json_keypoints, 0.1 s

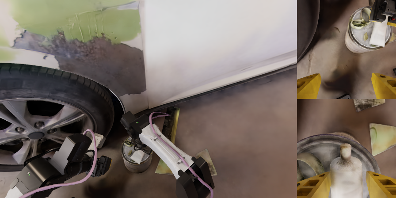R 260 -64 167, 15 -12 -98, -55 -84 1, 46. L 170 114 268, 47 -30 -83, -37 -92 13, 70. Camera -43 -56 872, 65 -4 -76, -2 -100 3
{"right": {"points": [241.9, -50.3, 284.6, 278.2, -36.4, 166.3, 241.8, -92.1, 167.3]}, "left": {"points": [113.7, 151.0, 366.9, 153.6, 73.2, 273.2, 187.1, 155.8, 261.9]}}

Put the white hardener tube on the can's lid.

{"right": {"points": [236.2, -63.4, 329.7, 282.7, -37.0, 213.2, 233.7, -112.6, 211.4]}, "left": {"points": [113.8, 150.8, 367.0, 153.5, 72.9, 273.3, 187.1, 156.1, 261.9]}}
